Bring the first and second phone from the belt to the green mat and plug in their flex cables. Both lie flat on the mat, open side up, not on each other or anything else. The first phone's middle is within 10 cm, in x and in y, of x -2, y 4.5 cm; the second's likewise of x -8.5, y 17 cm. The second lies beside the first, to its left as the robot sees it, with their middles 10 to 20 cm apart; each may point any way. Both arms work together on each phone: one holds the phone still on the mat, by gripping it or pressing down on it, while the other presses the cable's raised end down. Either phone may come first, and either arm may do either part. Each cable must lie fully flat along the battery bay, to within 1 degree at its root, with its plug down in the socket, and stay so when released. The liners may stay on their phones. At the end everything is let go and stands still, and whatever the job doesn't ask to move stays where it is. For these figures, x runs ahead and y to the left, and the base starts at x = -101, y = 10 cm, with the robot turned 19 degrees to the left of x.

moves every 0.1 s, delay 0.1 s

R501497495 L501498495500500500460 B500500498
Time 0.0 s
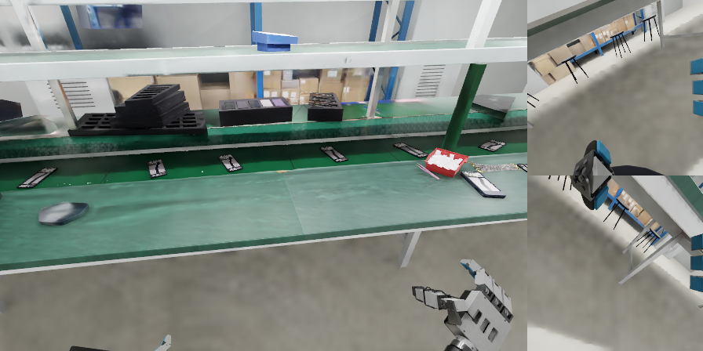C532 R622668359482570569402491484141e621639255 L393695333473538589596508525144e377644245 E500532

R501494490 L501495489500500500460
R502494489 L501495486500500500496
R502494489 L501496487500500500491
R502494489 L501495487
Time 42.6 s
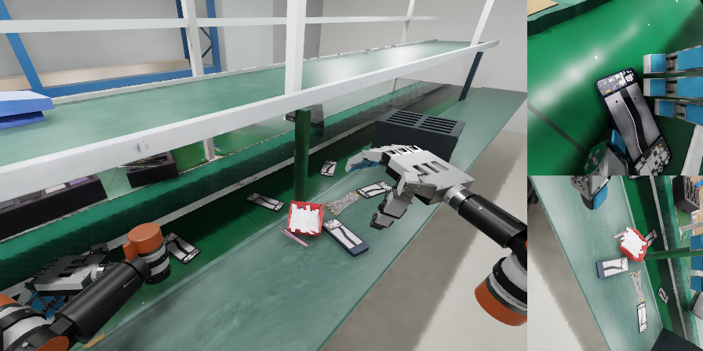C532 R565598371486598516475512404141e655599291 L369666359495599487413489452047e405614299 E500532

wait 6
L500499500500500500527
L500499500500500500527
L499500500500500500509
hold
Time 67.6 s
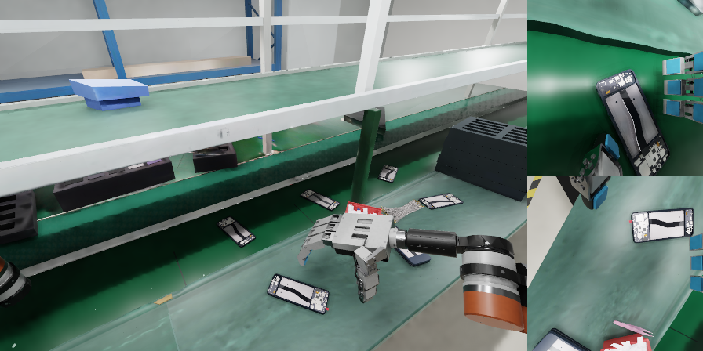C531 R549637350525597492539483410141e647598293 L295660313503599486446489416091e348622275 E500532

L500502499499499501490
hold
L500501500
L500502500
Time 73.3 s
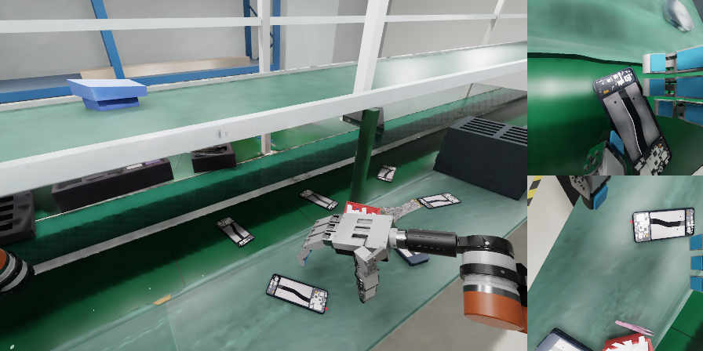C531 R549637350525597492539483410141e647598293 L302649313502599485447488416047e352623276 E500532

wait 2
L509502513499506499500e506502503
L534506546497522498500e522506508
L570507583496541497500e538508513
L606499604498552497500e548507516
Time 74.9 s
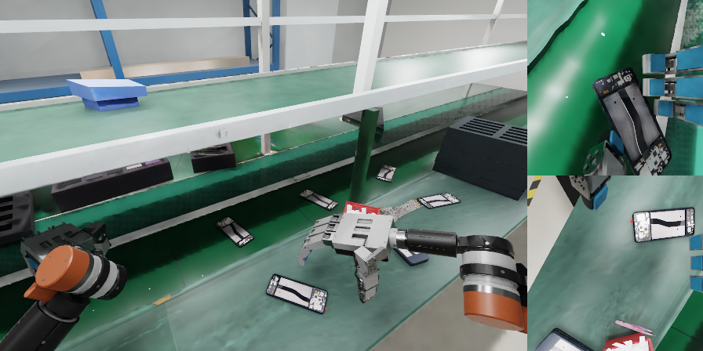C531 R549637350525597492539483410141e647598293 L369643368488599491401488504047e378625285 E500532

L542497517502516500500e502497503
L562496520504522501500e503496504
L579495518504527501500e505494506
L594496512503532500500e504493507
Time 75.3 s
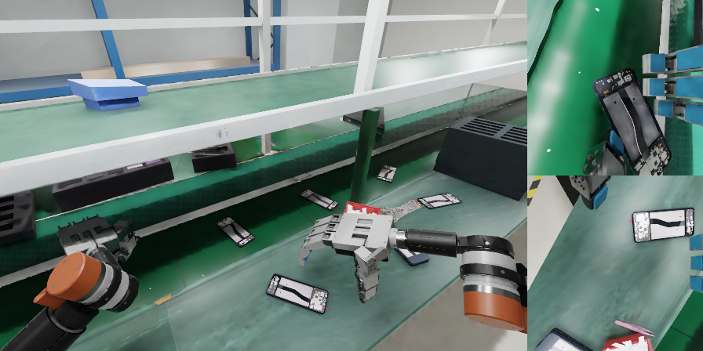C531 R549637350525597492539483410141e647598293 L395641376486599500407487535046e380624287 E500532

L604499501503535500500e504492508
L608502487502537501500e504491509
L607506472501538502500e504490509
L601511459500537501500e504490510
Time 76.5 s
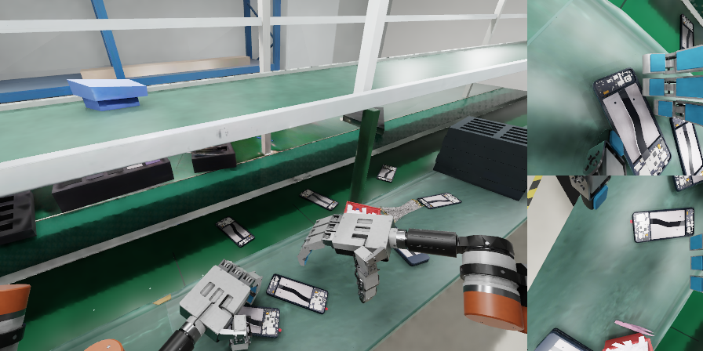C531 R549637350525597492539483410141e647598293 L482655336490599511501489599046e383614295 E500532

hold
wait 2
L500501500
L500502500
L500502499
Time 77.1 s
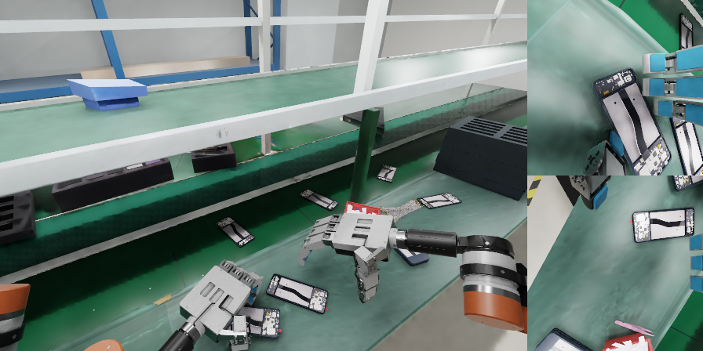C531 R549637350525597492539483410141e647598293 L482656336490599512501488599046e383614296 E500532

L500502499
L500503500e502495504
L500503500e503494505
L500502501
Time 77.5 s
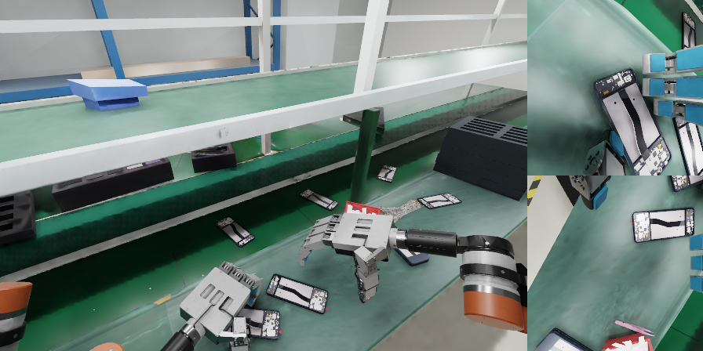C531 R549637350525597492539483410141e647598293 L482657335490599512501489599046e384613296 E500532

hold
L500501500
L500502500
L500502500
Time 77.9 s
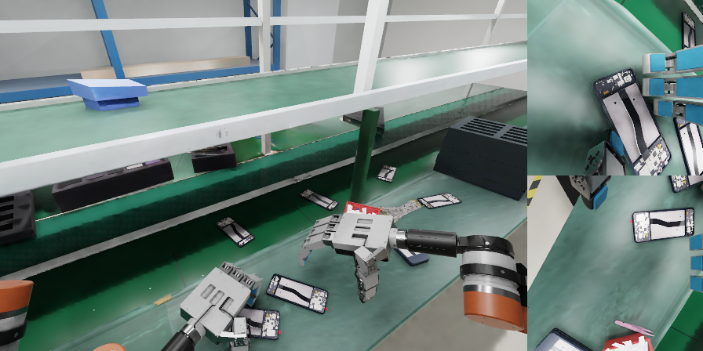C531 R549637350525597492539483410141e647598293 L482657336490599512501488599046e384612297 E500532

L500502499e503495504
L500502499e503494505
L500500500
hold
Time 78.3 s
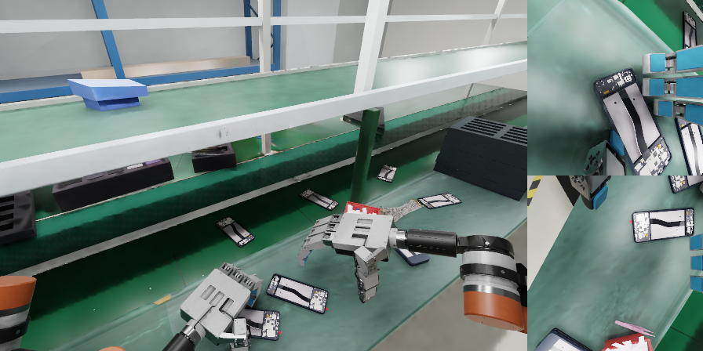C531 R549637350525597492539483410141e647598293 L482658336491599512501488599046e385611298 E500532

hold
hold
L500501500
hold
hold
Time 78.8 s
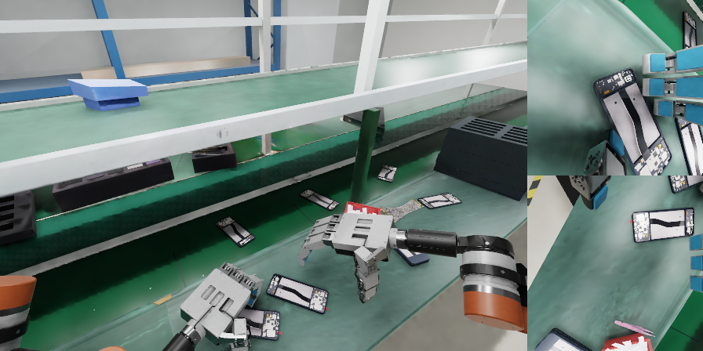C531 R549637350525597492539483410141e646598293 L482658336491599512501488599046e385611298 E500532

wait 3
R484509485500496500500e492506501
R448526450500485500500e475517504
R426535420499477500500e462523505
R443525430499481500500e468519502
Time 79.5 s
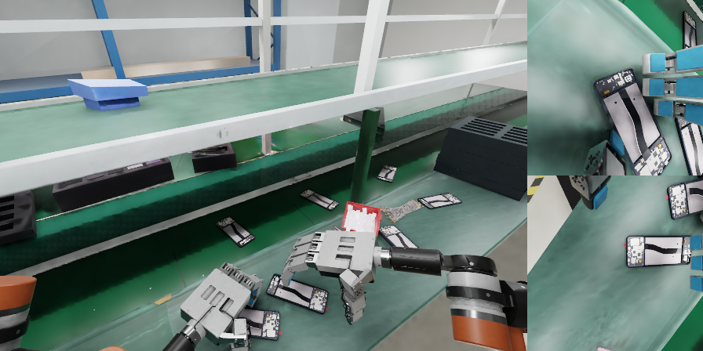C531 R529646331526597497556483419141e640602294 L482658336491599512501488599046e385611298 E500532

R477510469500492500500e487508500
R496502495
hold
hold
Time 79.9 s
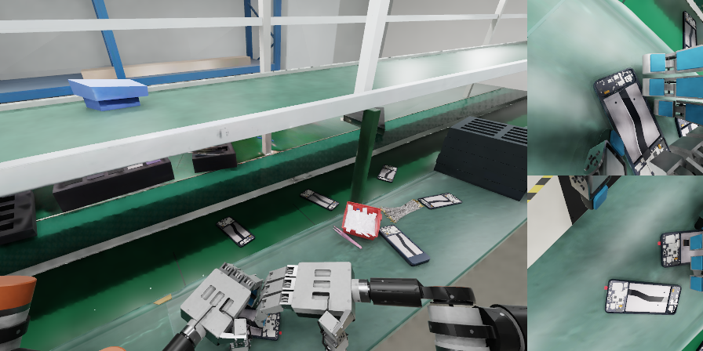C531 R523648323526597499562483423141e634606294 L482658336491599512501488599046e385611298 E500532

hold
R501500500
R502500500
R502501500
R502501500
R502501500e504493503
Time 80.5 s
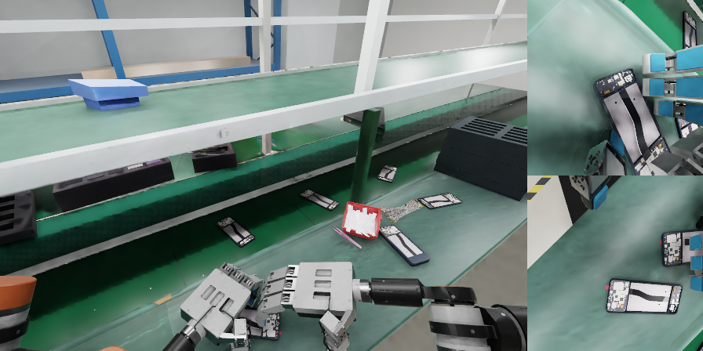C531 R524648323526597499562483423141e635605294 L482658336491599512501488599046e385611298 E500532

R502501501e505492503
R503502502
R501502500
R500502500
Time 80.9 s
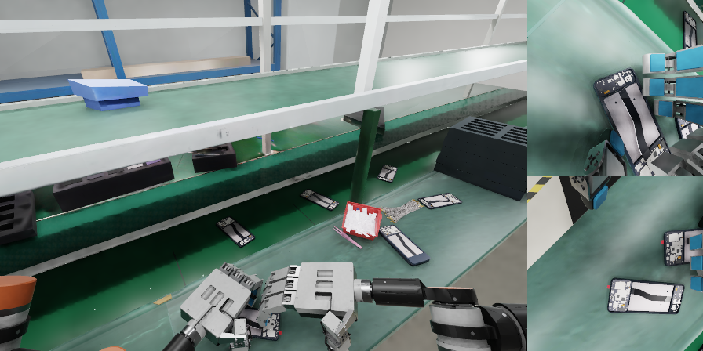C531 R525649323526597499562483423141e636604295 L482658336491599512501488599046e385611298 E500532

R500502500
hold
R500502500
R500503500
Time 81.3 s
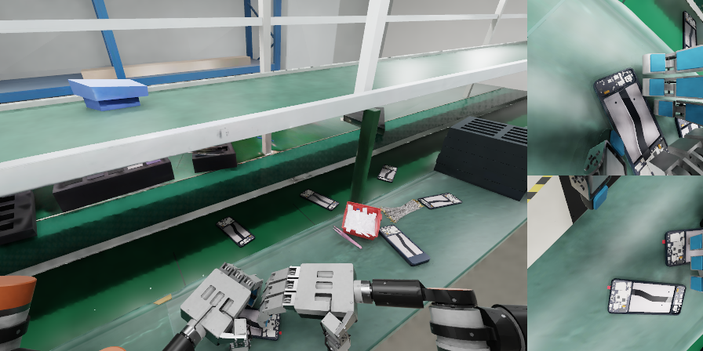C531 R525650323526597499562483423141e636604295 L482658336491599512501488599046e385611298 E500532

R500502499
R500501500
R500502500
R500503500
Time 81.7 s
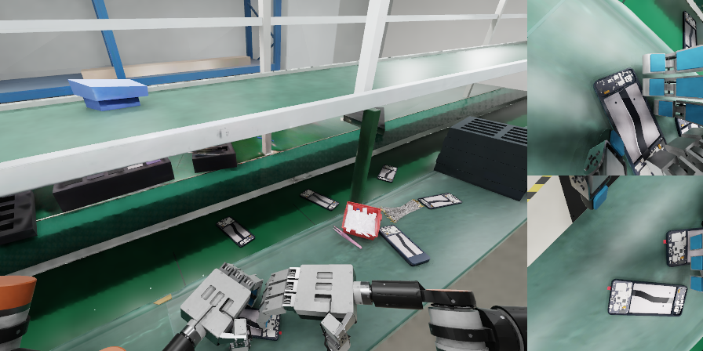C531 R525651323526597499562483423141e636605294 L482658336491599512501488599046e385611298 E500532

hold
R500501500
R500502500
R500502499
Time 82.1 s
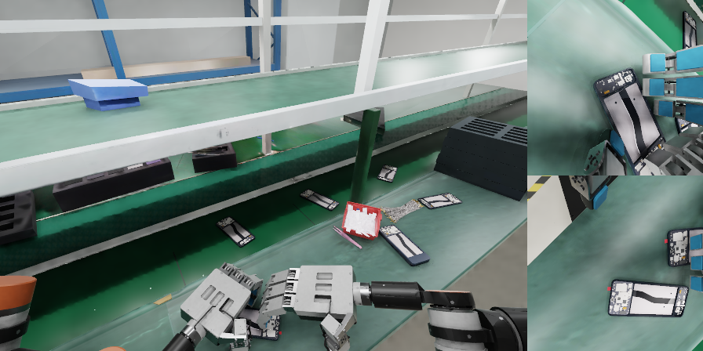C531 R525652323526597499562483423141e636606294 L482658336491599512501488599046e385611298 E500532

R500502499
R500502500
hold
R500502500
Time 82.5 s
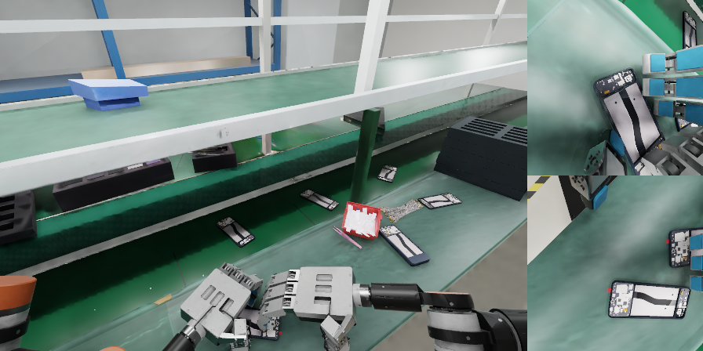C531 R525652323526597499562483423141e636606293 L482658336491599512501488599046e385611298 E500532

R500503500
R500500500
R500500500
R500500500
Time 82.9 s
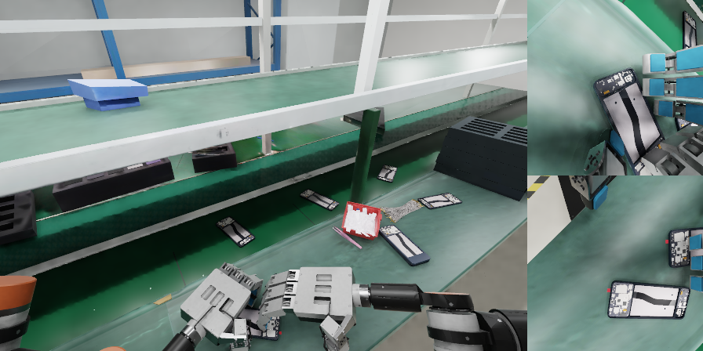C531 R524652323525597499562483423141e636606293 L482658336491599512501488599046e385611298 E500532

R501499500
R501498500
hold
R498500500
R496501500
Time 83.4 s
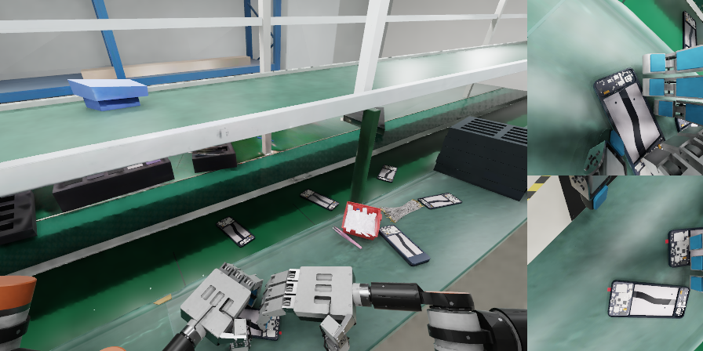C531 R524652323526597499562483423141e636605294 L482658336491599512501488599046e385611298 E500532

R499494500
R502487500
R515480498
R527474496
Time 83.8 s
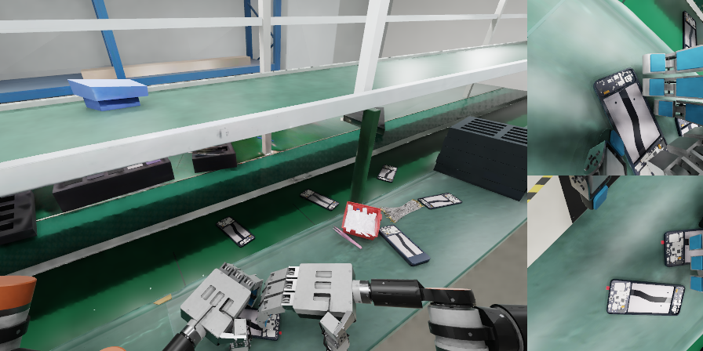C531 R526647323526597499562483424141e637603295 L482658336491599512501488599046e385611298 E500532

R517485500
R504497502
hold
hold
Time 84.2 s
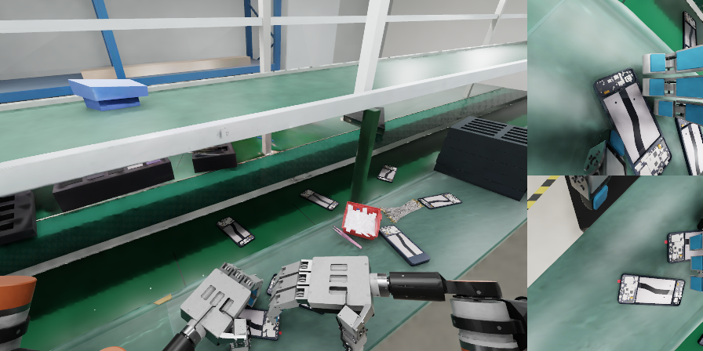C531 R531643322526597499562483423141e642599295 L482658336491599512501488599046e385611298 E500532

L500501500500500500526
L500500500500500500526
L500497500500500500532
L499495500500500500525
L500487500500500500512
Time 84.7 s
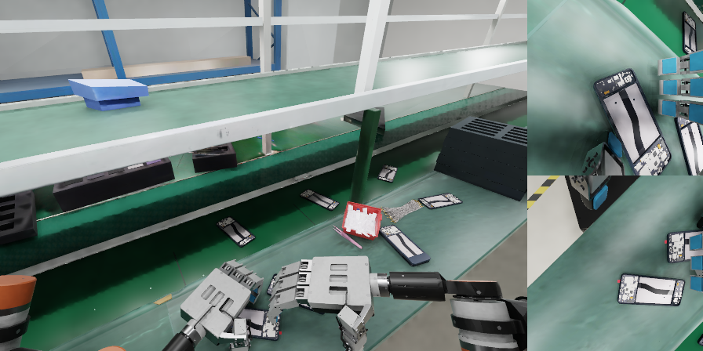C531 R531643322526597499562483423141e642599295 L482657335491599512502488599088e385610299 E500532

L500480500e502483512
L500469501e503476516
L501461501
L501477501
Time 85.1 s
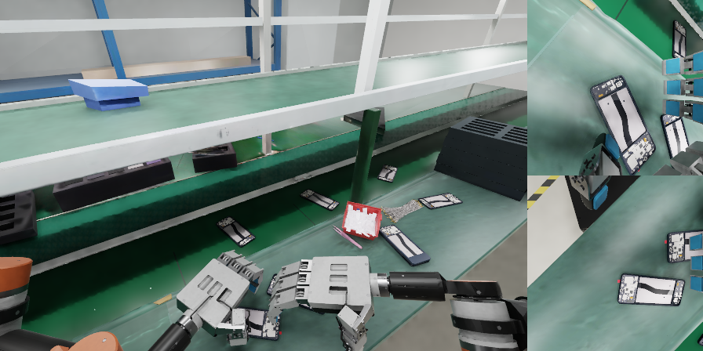C531 R531643322526597499562483423141e642599295 L482645335490599512501489599090e385604303 E500532

L501494501
hold
hold
hold
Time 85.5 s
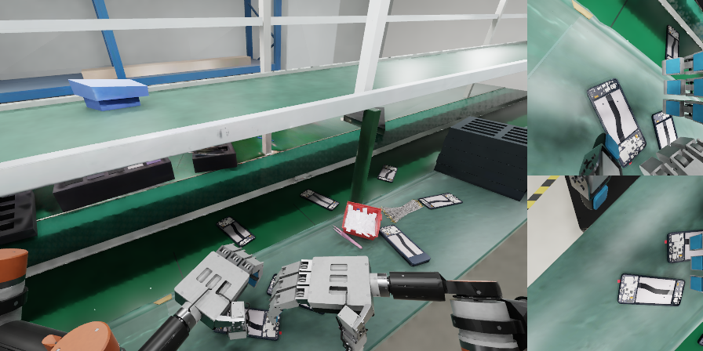C531 R531643322526597499562483423141e642599295 L482643336490599512501488599090e385602304 E500532

hold
hold
hold
hold
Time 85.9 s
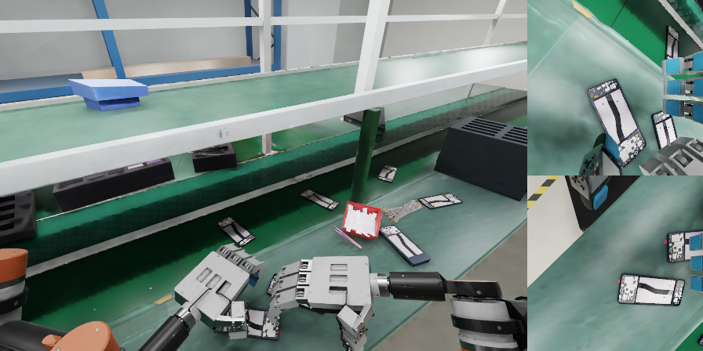C531 R531643322526597499562483423141e642599295 L482643336490599512501488599090e385602304 E500532

hold
hold
hold
hold
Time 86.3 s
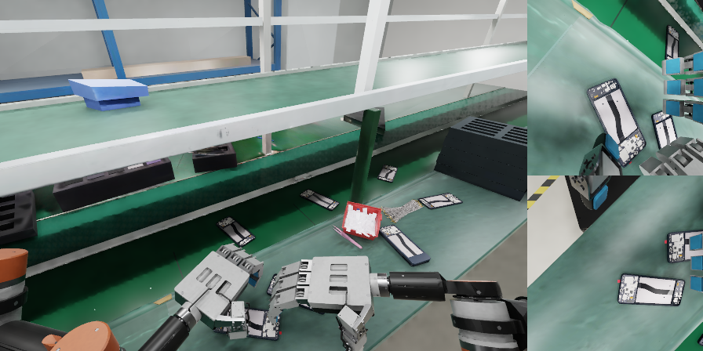C531 R531643322526597499562483423141e642599295 L482643336490599512501488599090e385602304 E500532

hold
hold
hold
hold
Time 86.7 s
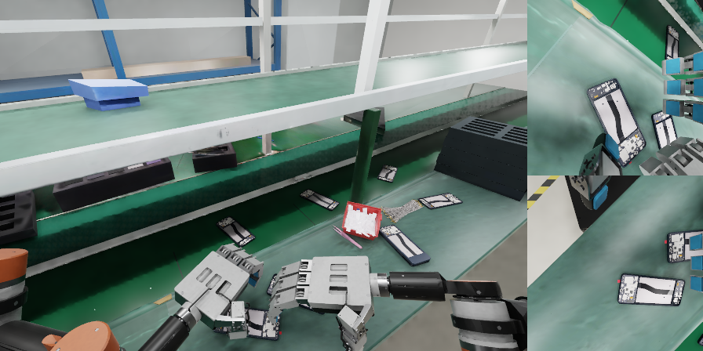C531 R531643322526597499562483423141e642599295 L482643336490599512501488599090e385602304 E500532

done
